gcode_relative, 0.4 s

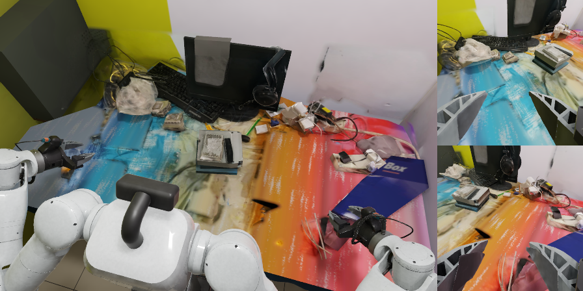R 262 -497 251, 68 42 -60, 51 -86 -3, 63. L 266 396 256, 75 -33 -58, -39 -92 2, 65. Camera -131 -199 1089, 54 14 -83, 25 -97 0

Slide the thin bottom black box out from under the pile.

T1 G91 G1 X52.9 Y64.8 Z-33.2 A1.5 B-2.3 C5.8 S33.5
T2 G91 G1 X47.6 Y-53.0 Z-34.9 A-0.6 B-1.2 C-3.7 S37.4
